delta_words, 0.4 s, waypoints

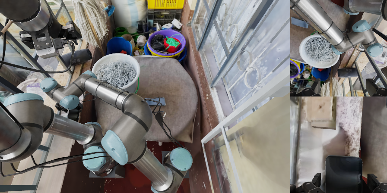R -474 904 434, 0 100 1, 100 0 6, 87. L -281 346 412, -16 87 47, -94 0 -33, 87. Camera 1064, -1 86 52, 100 1 0

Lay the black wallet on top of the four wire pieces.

R down 4 ccw 1 close 41 L open 1
